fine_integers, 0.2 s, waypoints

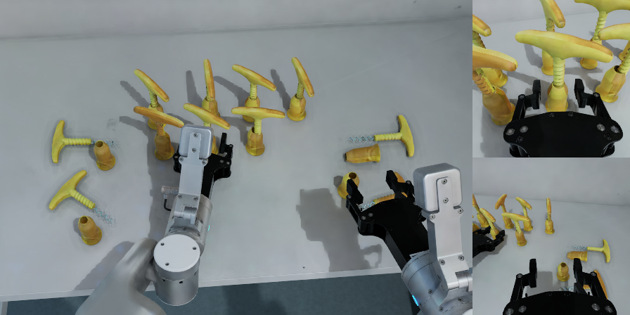R 535 -188 165, 92 24 -31, 26 -97 0, 47. L 687 36 40, 96 -13 -25, -13 -99 0, 42. Camera 149 1 870, 52 -1 -85, -1 -100 1
53480,-18838,16479,-24014,-3152,-17526,4704,68706,3578,3960,24156,-1603,18696,4166

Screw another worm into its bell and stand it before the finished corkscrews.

53480,-18840,16478,-24012,-3161,-17523,4760,68708,3474,3976,24133,-1686,18664,4644
